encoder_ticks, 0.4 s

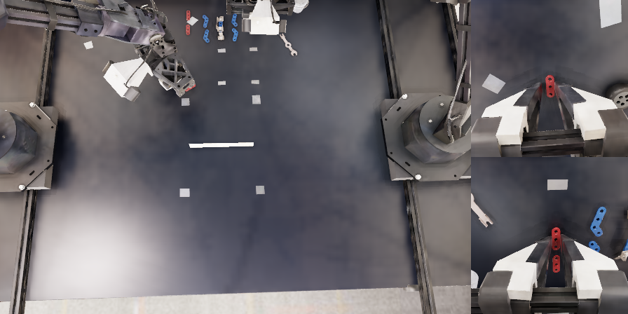R joints -40 33 -3 1 57 -130, 305 -87 20, 0 5 -100, 0 100 5, 8. L joints 24 21 22 1 48 162, 160 120 12, 0 1 -100, 74 67 1, 14. Camera -232 -22 785, 25 -1 -97, -3 -100 0
1589,2428,2011,2060,2702,566,8,2325,2282,2300,2055,2590,3895,14

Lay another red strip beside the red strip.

1589,2435,2011,2060,2703,562,23,2327,2282,2301,2054,2590,3895,1
